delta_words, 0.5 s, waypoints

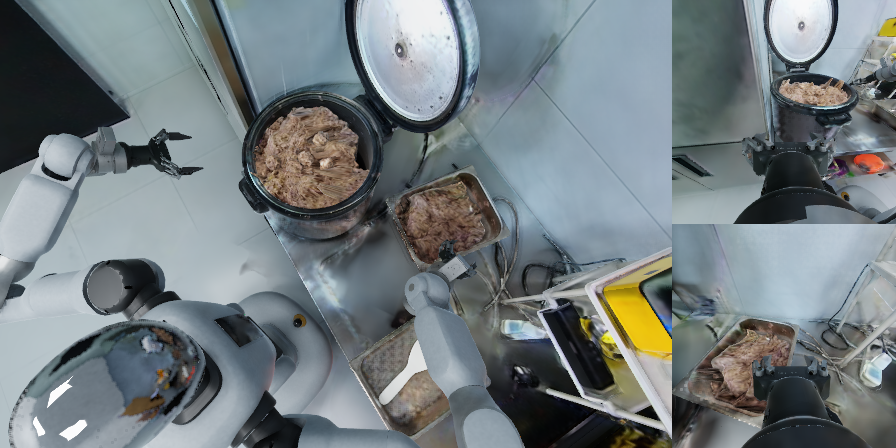R 384 1061 209, 59 67 46, 61 0 -79, 76. L -380 930 462, 76 56 34, 42 -2 -91, 102. Camera 1219, 0 96 27, 100 0 0

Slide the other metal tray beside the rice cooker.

R left 38 down 1 near 203 tipnear 2 cw 5 tipleft 2
